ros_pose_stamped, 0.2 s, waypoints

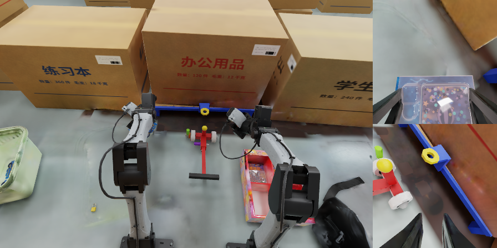R 505 -139 176, 68 46 -57, 72 -53 44, 27. L 509 321 134, 42 51 -75, 85 -51 13, 80. Camera -57 55 863, 62 2 -79, 5 -100 1
right_pose: {position: {x: 0.5053, y: -0.1388, z: 0.1764}, orientation: {x: -0.743, y: -0.482, z: -0.464, w: 0.006}}
right_gripper: {position: 0.0273}
left_pose: {position: {x: 0.5089, y: 0.3208, z: 0.1339}, orientation: {x: -0.803, y: -0.481, z: -0.331, w: 0.119}}
left_gripper: {position: 0.0799}

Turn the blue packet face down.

right_pose: {position: {x: 0.5241, y: -0.0796, z: 0.1783}, orientation: {x: -0.641, y: -0.559, z: -0.524, w: 0.027}}
right_gripper: {position: 0.0259}
left_pose: {position: {x: 0.4401, y: 0.3564, z: 0.1449}, orientation: {x: -0.732, y: -0.579, z: -0.306, w: 0.189}}
left_gripper: {position: 0.0409}
